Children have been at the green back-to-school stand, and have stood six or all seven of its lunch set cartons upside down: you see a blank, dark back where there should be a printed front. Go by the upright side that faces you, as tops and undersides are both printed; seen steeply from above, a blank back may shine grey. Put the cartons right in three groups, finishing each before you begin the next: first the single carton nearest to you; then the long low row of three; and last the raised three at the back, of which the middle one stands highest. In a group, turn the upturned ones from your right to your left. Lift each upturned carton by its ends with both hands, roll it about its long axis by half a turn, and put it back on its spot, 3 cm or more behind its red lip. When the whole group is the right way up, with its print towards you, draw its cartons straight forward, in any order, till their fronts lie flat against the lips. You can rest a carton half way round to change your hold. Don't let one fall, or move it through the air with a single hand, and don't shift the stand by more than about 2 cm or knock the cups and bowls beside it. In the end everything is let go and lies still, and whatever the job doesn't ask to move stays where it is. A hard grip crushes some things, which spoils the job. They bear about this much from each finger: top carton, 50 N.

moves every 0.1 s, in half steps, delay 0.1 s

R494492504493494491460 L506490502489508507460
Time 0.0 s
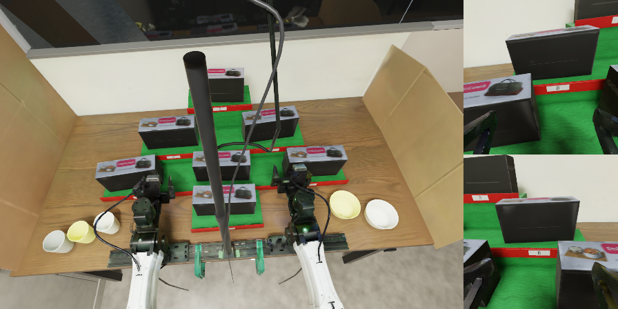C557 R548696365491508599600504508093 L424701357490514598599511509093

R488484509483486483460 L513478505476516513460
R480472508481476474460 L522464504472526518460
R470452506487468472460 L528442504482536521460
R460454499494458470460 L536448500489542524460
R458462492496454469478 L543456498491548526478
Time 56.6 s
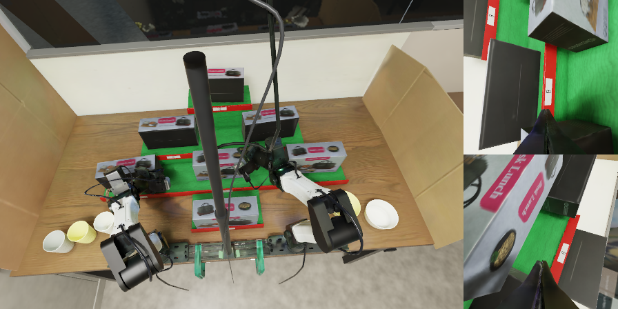C557 R499696385429537560461408510000 L424703367544542579515584447000

R429466515502502494500 L435438505495484477500
R427466515502502494500 L432442508499486478500
R425466514504504495500 L431446510501486479500
R423468513504504495500 L430450511501488479500
R423470513504504495500 L430452513499488478500
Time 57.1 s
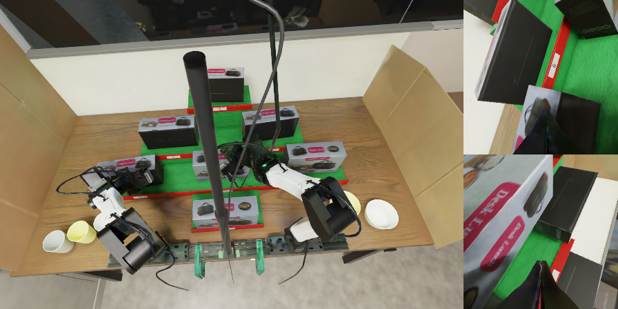C557 R482695383428543554454412507000 L409700366539544581540571442000

R425470514504504495500 L427454515501488479500
R423470513504504495500 L424454516503488480500
R421470513504504495500 L425458514501490479500
R419472512503504497500 L424458516501490479500
R420474510503504497500 L423460515503490480500
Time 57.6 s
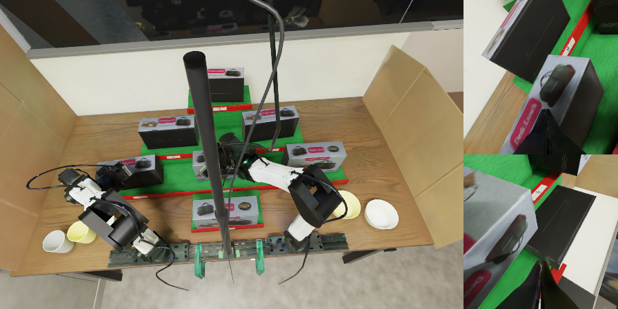C557 R467696381428547550448415505000 L395698366538545581557557442000

R420476510503504497500 L421462514501490479500
R418476509505504498500 L421466514501490479500
R418476509505504498500 L419468514500490481500
R419482507505504498500 L419472514499490478500
R419484507507504498500 L417474513499488478500
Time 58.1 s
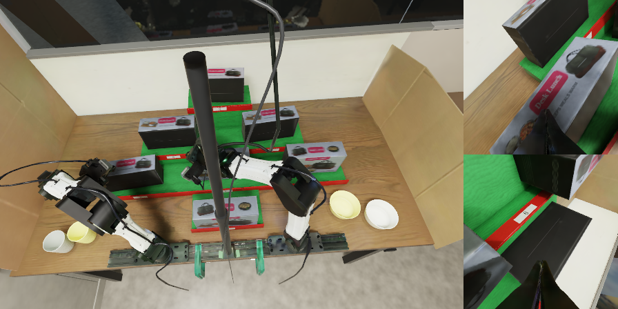C557 R449697380428551547442418501000 L379697366539545581573539443000

R420488506507502498500 L417480513499488478500
R420492506508502496500 L418484511500488477500
R446486509506504500500 L442482514503492484500
R450488510508504503500 L449490512505494487500
R452486511507504505500 L454490511503494486500
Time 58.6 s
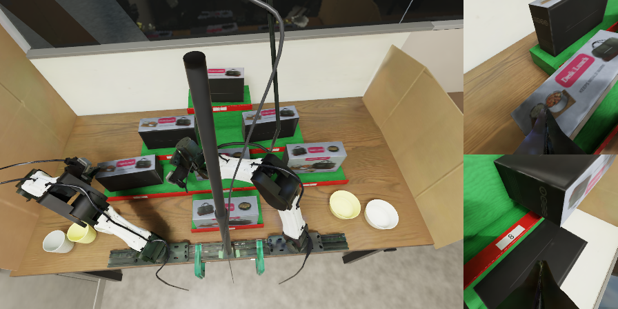C557 R435701378429554545439421498000 L365698366541544580582519447000

R445488510509502505500 L447496511504492489500
R461482509507502505500 L461492509505494493500
R466478511506502506500 L471490511506496494500
R466474511508504507500 L473488512506496494500
R464478511508504507500 L471494509506494494500
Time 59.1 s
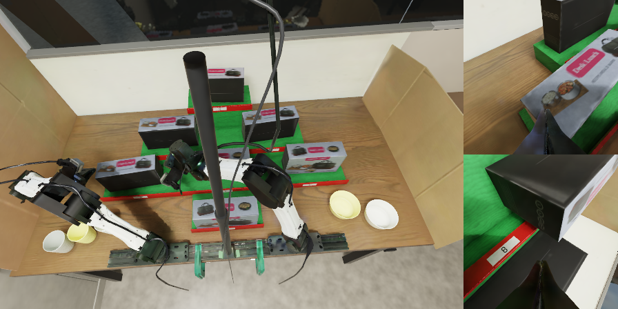C557 R428704378428553545439421495000 L359701366543542580585511449000

R468480508506502506500 L473494510506494494500
R471480509506504506500 L475490510506496494500
R471476511506504506500 L475488510506496494500
R469474508506504506500 L475490510506496496500
R469476508506504506500 L476490508507496498500
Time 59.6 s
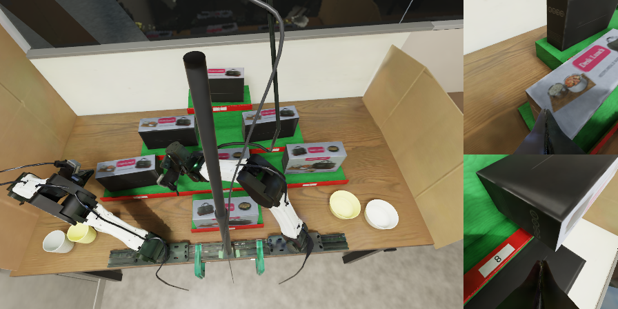C557 R424706378427552544440421494000 L357704366544541580586505450000

R478474509504504506500 L480486510508496501500
R483472511504504506500 L483484511508496501500
R485470512504504506500 L485482512508496501500
R487470512504504506500 L485482512508498501500
R487472512504504506500 L485482512508498503500
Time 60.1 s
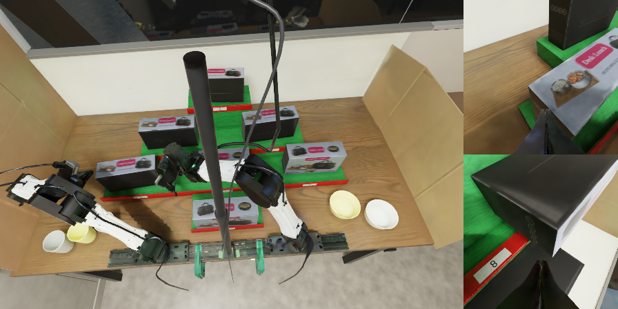C557 R423706378427552544440420493000 L356705366544541580587504450000

R488474511504504506500 L486482510508498503500
R490480509503504503500 L491484507508498503500
R496490505 L494490506
R497496501 L497494503
L497498501
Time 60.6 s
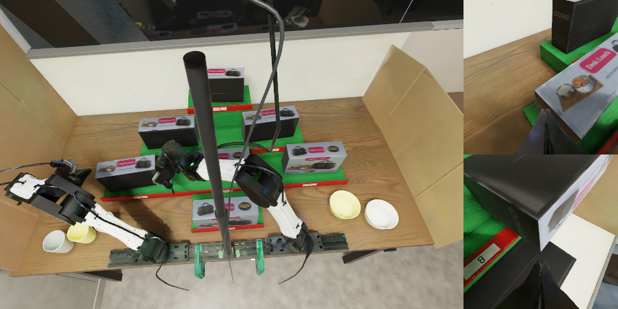C557 R421702379426549546442419492000 L354703367543538582587506451000

hold
hold
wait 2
R501530498 L501524496499498497500
R501560496497502497500 L502546494498496495500
R505586493496502494500 L510562489495496490500
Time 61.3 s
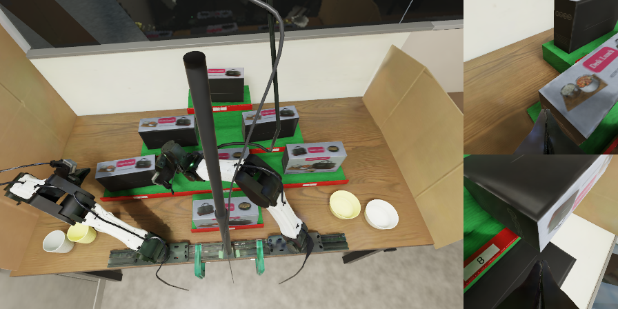C557 R420703379426548547442419492000 L353703368541539583587510452000

R509610493493504489500 L517578487493496485500
R511620493495504490500 L519588488494496487500
R512620496496504492500 L520594486494494487500
R515592493496504492500 L522568486495496485500
R517580493494504492500 L521556488495496485500
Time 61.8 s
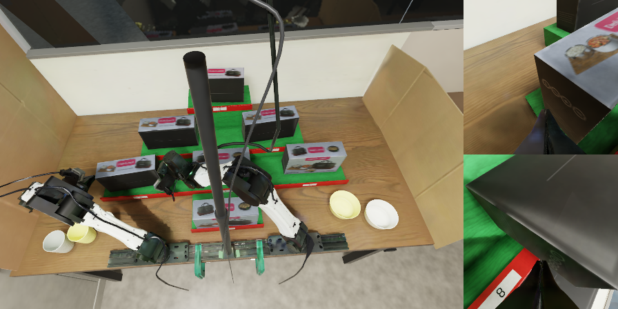C557 R419719380427549548442419494000 L353718366539539583588511454000

R513566494498502495500 L518552491495498490500
R503538486498498499500 L527538497496500488500
R498518476496492501500 L536524500495502485500
R487492470496488505500 L538510505493506489500
R482474468499484508500 L541504510495508490500
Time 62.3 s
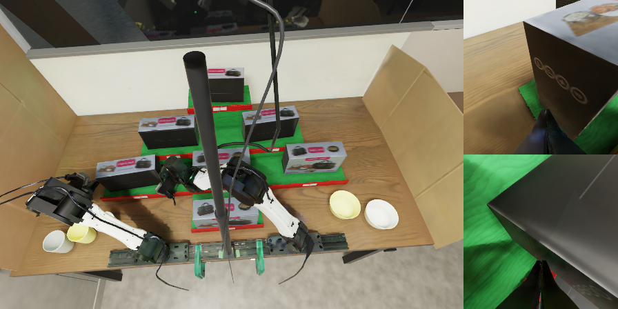C557 R418725379428549548441419494000 L354724366539539584589509455000

R483476469499486508500 L535504508496506492500
R483476471499486508500 L532504507496506494500
R485478471499486508500 L528504504496504494500
R487478472499486508500 L527506503496504494500
R487478472499486508500 L527504503496504494500
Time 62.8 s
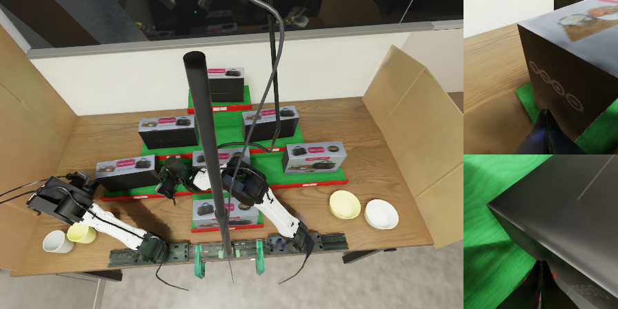C557 R417725379427549547442419494000 L355724366540539583588507454000

R488478474500488506500 L527504503496504494500
R478470465499484508500 L526500509498504493500
R465460454500480511500 L533498516501506490500
R463438460503482516500 L528486516505504493500
R460418463506482519500 L523474519508504494500
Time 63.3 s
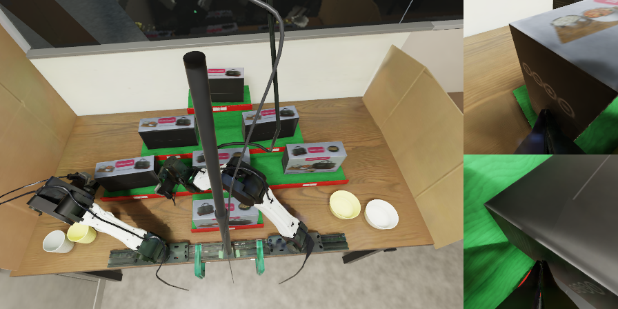C557 R416724378425548546443418493000 L356724366541538583588506454000

R461394467505482521500 L521456518506504494500
R462368470504482525500 L519440517506504496500
R472332471497476527500 L526402509500500489500
R467334473498476529500 L522408510502500494500
R461336480503480535500 L514426514
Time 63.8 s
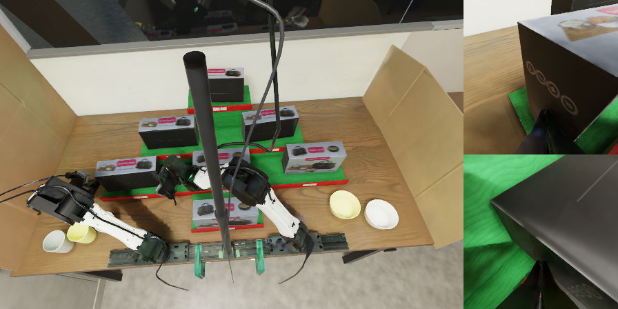C557 R418722376426553541440420495000 L358717366542537583589500454000

R457354485506484536500 L509454516506502500500
R470336487497482533500 L521432505498498489500
R470338487498482531500 L521434505498500489500
R463334489503484535500 L516440508
R458338494508486537500 L507456511
